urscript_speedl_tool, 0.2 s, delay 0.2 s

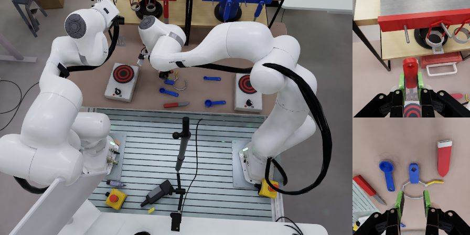R -32 1051 636, 17 98 -4, 17 0 98, 37. L -254 814 769, 13 66 74, 99 -3 -15, 22. Camera 1130, 1 93 36, 100 -1 0

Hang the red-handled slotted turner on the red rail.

speedl(in_tool([0.002, 0.000, 0.000, 0.00, 0.00, 0.00]), a=5) # right
rq_move(147) # right
speedl(in_tool([-0.002, 0.002, -0.007, 0.06, -0.05, -0.02]), a=5) # left
rq_move(254) # left
